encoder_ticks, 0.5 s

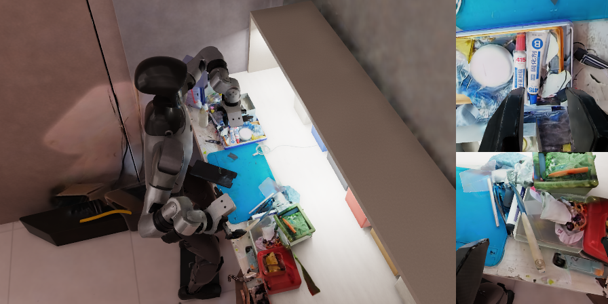R joints 14 -38 -65 -49 10 77 84, 172 -273 153, 74 32 -59, 39 -92 0, 81. L joints -89 72 -65 -44 -51 88 -49, 193 140 95, -1 -2 -100, -99 -10 1, 28. Camera 101 -850 1196, 5 62 -78, 100 -8 0
2203,1612,1305,1489,2161,2925,3006,81,1035,2865,1311,1544,1467,3055,1486,28

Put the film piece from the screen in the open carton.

2203,1612,1305,1489,2161,2925,3006,81,1066,2746,1376,1603,908,3064,2078,27
